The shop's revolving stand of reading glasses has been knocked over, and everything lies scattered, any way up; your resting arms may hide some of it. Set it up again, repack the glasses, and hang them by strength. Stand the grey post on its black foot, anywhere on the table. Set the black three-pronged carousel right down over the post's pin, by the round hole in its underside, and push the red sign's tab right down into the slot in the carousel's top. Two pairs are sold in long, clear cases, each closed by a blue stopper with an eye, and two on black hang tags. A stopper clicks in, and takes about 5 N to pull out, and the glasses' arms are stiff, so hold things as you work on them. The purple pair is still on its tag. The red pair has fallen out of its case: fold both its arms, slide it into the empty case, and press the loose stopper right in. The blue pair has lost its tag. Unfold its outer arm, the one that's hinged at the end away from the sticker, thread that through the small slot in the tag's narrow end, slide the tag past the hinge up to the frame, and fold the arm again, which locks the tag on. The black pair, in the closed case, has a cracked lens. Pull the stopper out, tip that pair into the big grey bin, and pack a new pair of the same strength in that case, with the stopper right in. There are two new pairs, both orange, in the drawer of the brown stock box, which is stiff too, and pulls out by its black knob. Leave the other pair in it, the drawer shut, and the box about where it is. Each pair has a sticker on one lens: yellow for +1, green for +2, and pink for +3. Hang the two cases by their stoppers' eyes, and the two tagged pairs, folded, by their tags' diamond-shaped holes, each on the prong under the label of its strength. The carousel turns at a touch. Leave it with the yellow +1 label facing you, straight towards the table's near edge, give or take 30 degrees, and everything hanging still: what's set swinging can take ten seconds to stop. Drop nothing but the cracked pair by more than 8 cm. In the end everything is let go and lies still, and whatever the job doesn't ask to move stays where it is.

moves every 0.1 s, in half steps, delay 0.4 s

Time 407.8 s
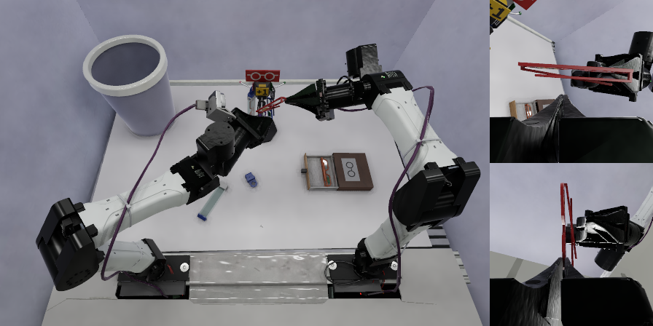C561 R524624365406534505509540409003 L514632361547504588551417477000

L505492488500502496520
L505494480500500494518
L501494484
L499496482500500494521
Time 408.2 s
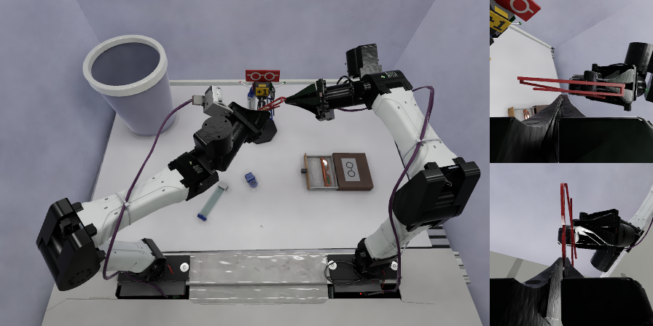C561 R524624365406534505509540409003 L513630364545503589550417477002

L495486484502498494521
L493484482503498492515
L494484478503498492500
L494486478503498492500
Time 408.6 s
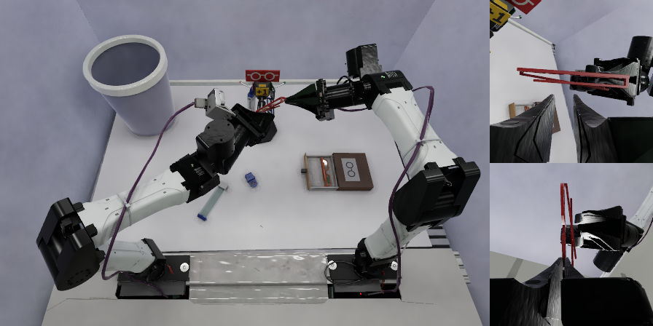C561 R524624365406534505509540409003 L514632362546504589551417478025

L495484482503498492500
L493478490503498492500
L494476494503498492500
L492476499503498492500
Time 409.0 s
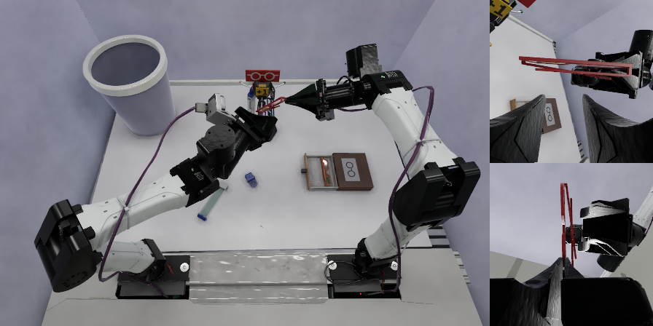C561 R524624365406534505509540409003 L514633359546505589552417478040

L492476499503498492500
L494476498503498492500
L494476498503498492500
L494478498503498492500
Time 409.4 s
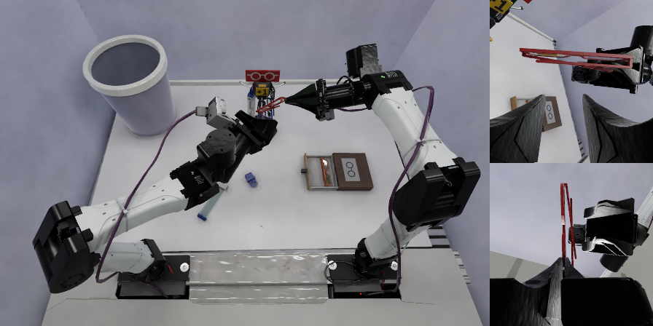C561 R524624365406534505509540409003 L514634358546505589552417478040

L496484498502500494500
L500492500
hold
hold
hold
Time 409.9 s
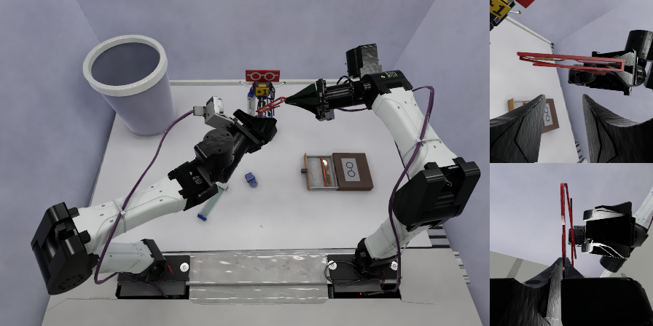C561 R524624365406534505509540409003 L513631357545502589549416477040

hold
hold
hold
hold
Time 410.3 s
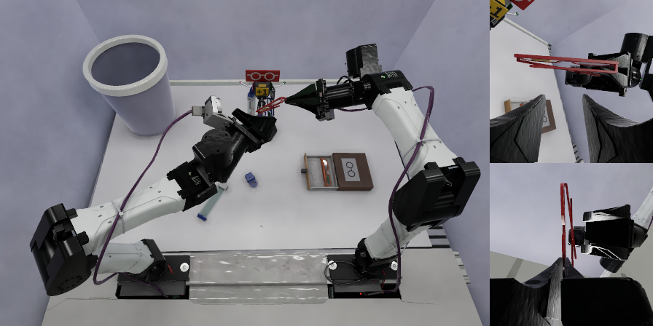C561 R524624365406534505509540409003 L513630357545501589548415477040

hold
L503500508508504503482
L503500514519508507482
L505498520527512508471
L506504522531514512484
L508504522525512512483
L507496518521510509495
L507490518513508507500
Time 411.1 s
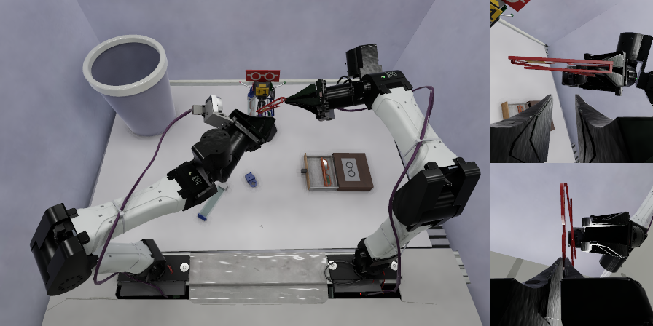C561 R524624365406534505509540409003 L514629358547497588547417471018

L503488520508506503500
L502488522504502504500
L502480524
L504470524
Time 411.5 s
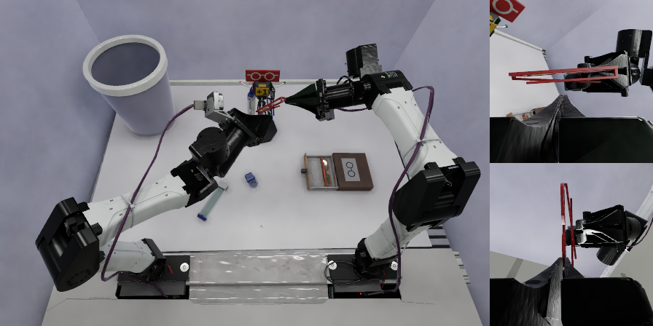C561 R524624365406534505509540409003 L514629361551491586549421463000

L502470526502502500500
L502480522
L499480518
L496486504504496500520
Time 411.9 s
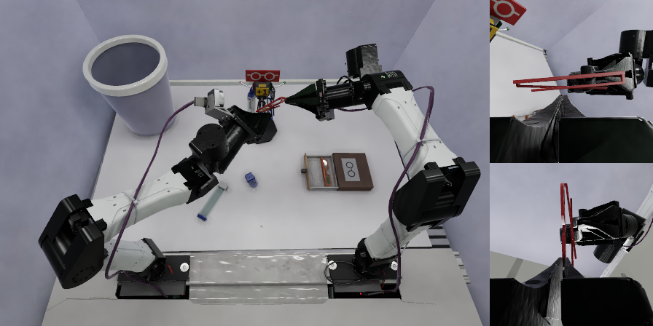C561 R524624365406534505509540409003 L514630363551491585550422462000

L496490494504496498520
L497494486504494498518
L493494488504494498500
L491496487504494498521
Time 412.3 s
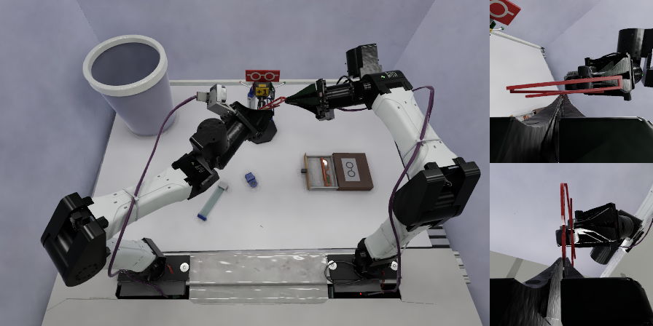C561 R524624365406533505509540409003 L515629364554492584549422461001

L493498482504496498521
L492496478504496498515
L494494474
L494494474
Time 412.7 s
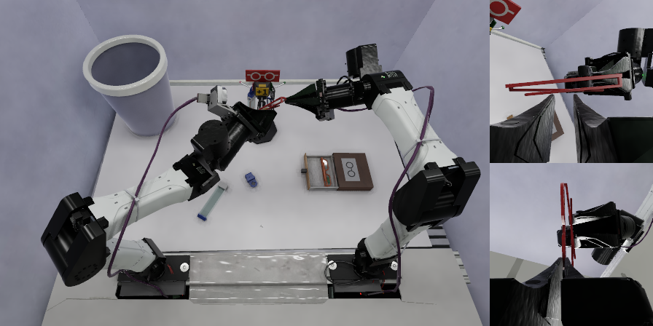C561 R524624365406534505509540409003 L515630364553493584550422462025

L492494478
L493492484
L491492491
L491490493
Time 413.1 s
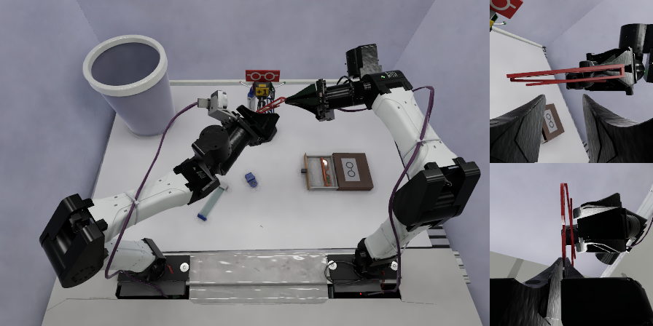C561 R524624364406534505509540409003 L516631361553493585550422462040

L493490492
L493490492
L495492492
L496494496
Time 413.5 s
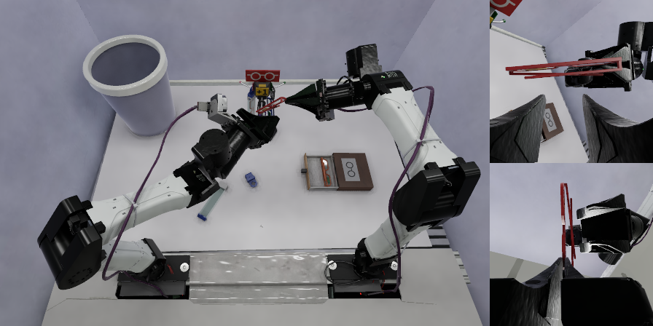C561 R524624364406534505509540409003 L516631360552492585550422463040

hold
hold
L500504500
L502504500
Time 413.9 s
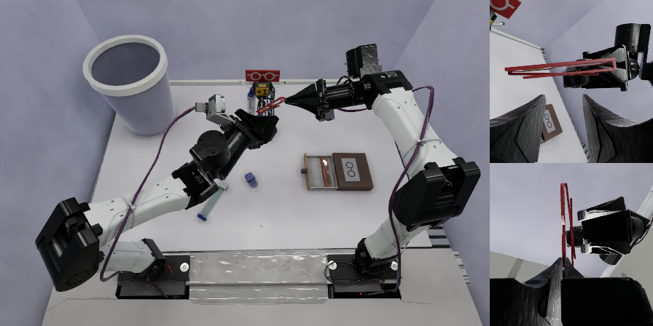C561 R524624364406534505509540409003 L515630359552491585549422462040

L502504500
hold
hold
L506490500500500500480
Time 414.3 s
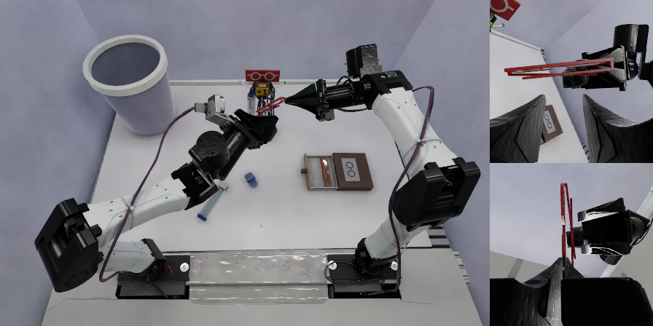C561 R524624364406534505509540409003 L515630359551490585550422461040

L512478501500500502480
L516464501500500500465
L520452505500500500479
L517456507500500500488
L511474507
L507494514
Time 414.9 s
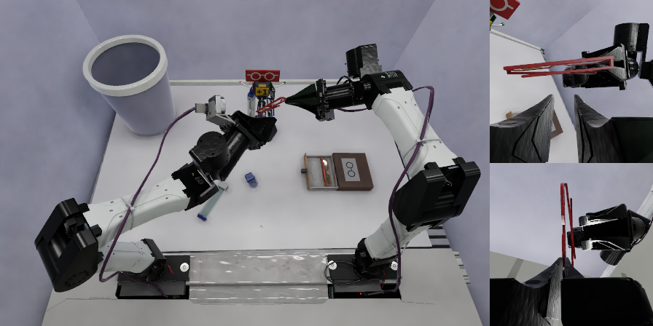C561 R524624365406534505509540409003 L515629358552491585550422461013

L507498520496500506500
L506490526
L506484530
L506488526
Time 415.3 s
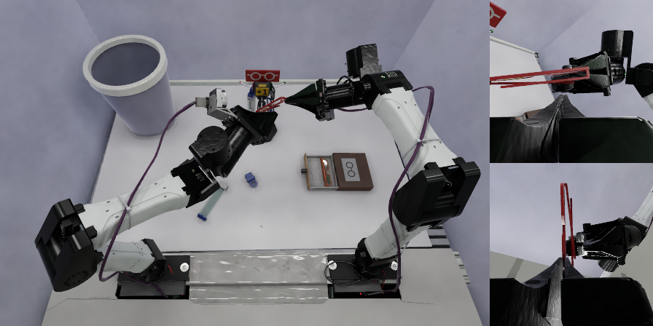C561 R524624365406534505509540409003 L516624358552488585548422460000

L506494522
L508504503496502504520
L511510491496502502520
L511512483496502502518
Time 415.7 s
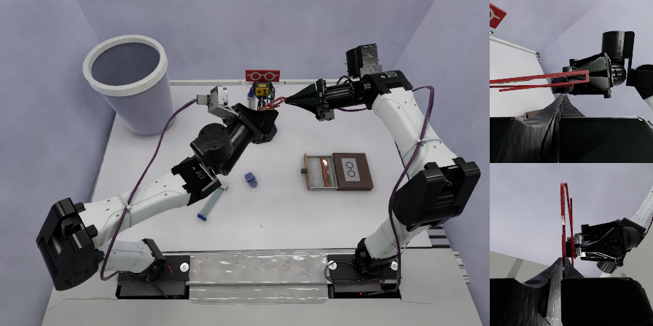C561 R524624365406534505509540409003 L517623359551489585549422460000

L507512487
L505516484496500502521
L499514486498498502521
L499512484498498502515
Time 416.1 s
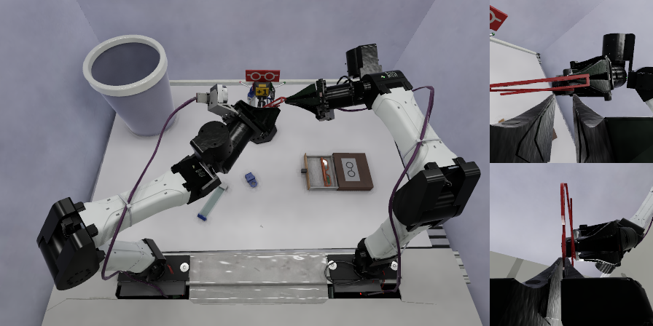C561 R524624365406534505509540409003 L517622359552489585549422460020

L499508482
L497502484
L497502486
L495498492
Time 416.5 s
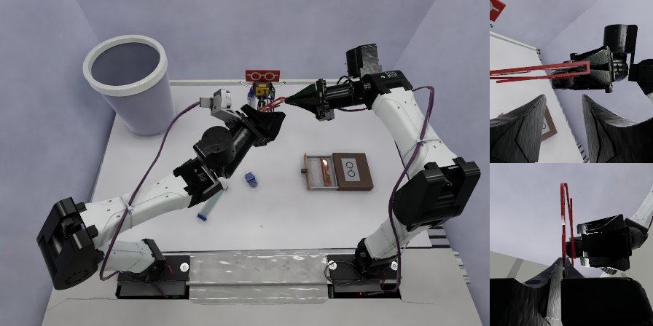C561 R524624365406534505509540409003 L518625357552491585550422461040

L498496496
L496496498
L498496500
L498496498
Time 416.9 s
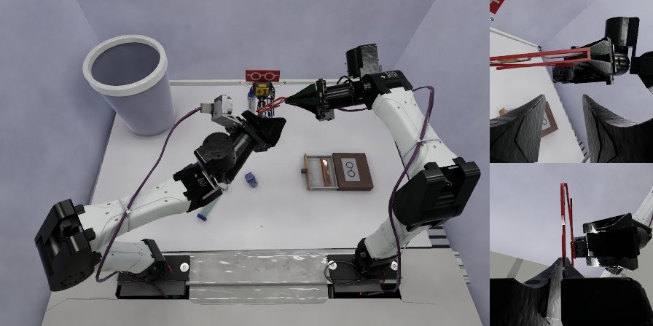C561 R524624365406534505509540409003 L519626354552491585550423461040

L498496498
L498496498
hold
hold
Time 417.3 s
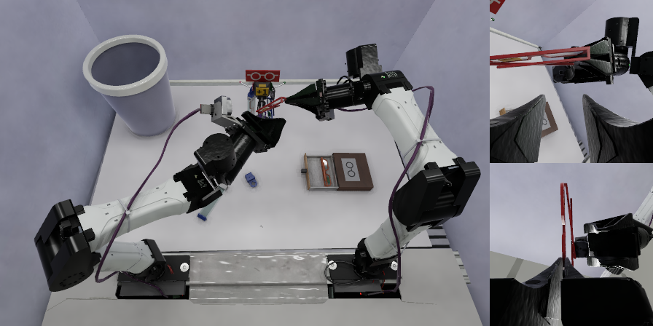C561 R524624365406534505509540409003 L518626354552491585550423462040

hold
hold
hold
L501498512500500500480
L502496522502500500480
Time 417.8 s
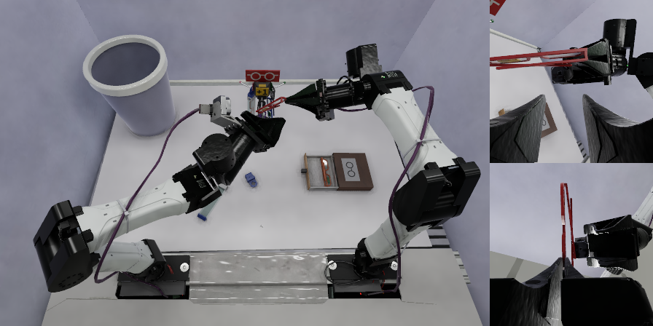C561 R524624365406534505509540409003 L518626354552491585550422461040

L502494532502500500465
L507490540502500498479
L509492537502500500488
L512488527
L512476521
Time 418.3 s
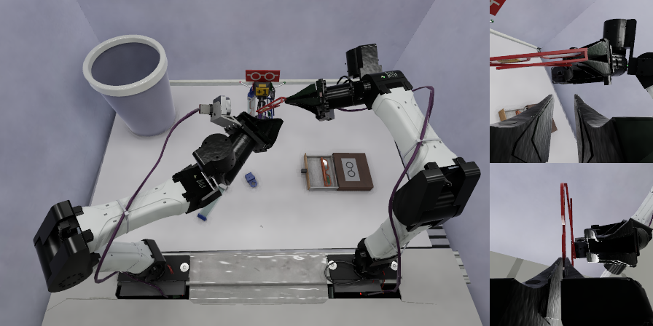C561 R524624365406534505509540409003 L518625354551490585550422461013

L508468524504502496500
L506466532
L507470536
L509474535
